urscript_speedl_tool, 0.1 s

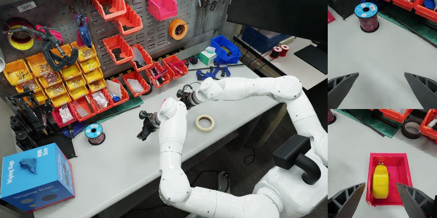R 83 1006 781, -54 81 23, 39 0 92, 55. L -101 987 625, -52 83 20, 37 0 93, 81. Camera 1125, 1 79 61, 100 -1 0

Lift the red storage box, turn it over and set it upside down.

speedl(in_tool([-0.005, -0.001, 0.064, 0.00, 0.00, 0.00]), a=5) # right
rq_move(82) # right
speedl(in_tool([0.000, 0.000, 0.000, 0.00, 0.00, 0.00]), a=5) # left
rq_move(0) # left
